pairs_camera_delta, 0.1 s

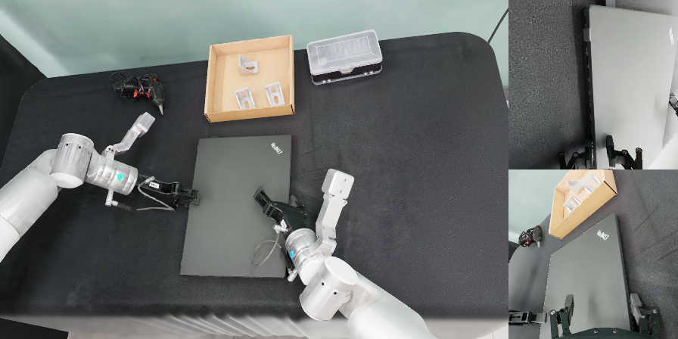R 46 56 909, -26 -51 82, 84 29 45, 70. L -136 67 970, 78 32 54, 62 -29 -73, 18. Camera 873, -21 -43 -88

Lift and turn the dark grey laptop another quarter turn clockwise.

R: position x=+5 y=-1 z=-3 rotation rx=+0.4 ry=-0.2 rz=-0.2 | L: position x=-3 y=-1 z=-2 rotation rx=-0.1 ry=+0.9 rz=-0.4 grip=+9
